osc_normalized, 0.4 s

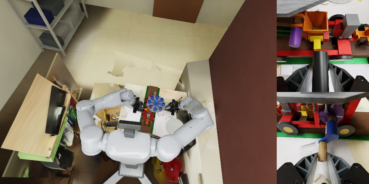R 410 -247 55, 5 70 -71, 100 -8 0, 15. L 377 -37 60, -4 -50 -87, -100 9 0, 28. Camera -155 -47 1355, 48 3 -88, 10 -99 2

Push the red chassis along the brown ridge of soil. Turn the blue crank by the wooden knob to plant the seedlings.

[0.095, -0.007, -0.018, 0.000, 0.000, 0.000, 1.00, 0.000, 0.000, 0.000, 0.000, 0.000, 0.000, 0.58]
